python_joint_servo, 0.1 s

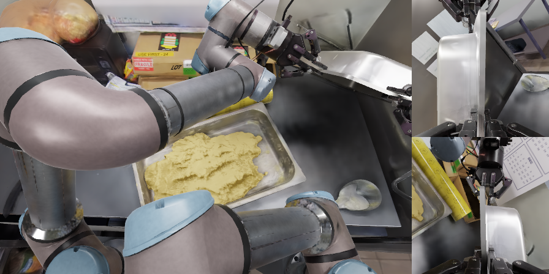R joints 13 -138 121 -68 -39 27, 364 -355 403, 74 23 -63, 67 -37 64, 11. L joints 50 -57 85 -162 -151 -91, 496 -263 332, -31 -88 -35, -57 47 -68, 10. Camera 81 2 769, 43 4 -90, 4 -100 -3
right.servo_j([0.231, -2.403, 2.114, -1.188, -0.680, 0.479])
right.gripper.move(0.011)
left.servo_j([0.867, -1.002, 1.490, -2.826, -2.644, -1.581])
left.gripper.move(0.010)

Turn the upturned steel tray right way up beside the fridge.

right.servo_j([0.220, -2.430, 2.084, -1.212, -0.706, 0.616])
right.gripper.move(0.000)
left.servo_j([0.866, -1.013, 1.429, -2.709, -2.671, -1.536])
left.gripper.move(0.000)
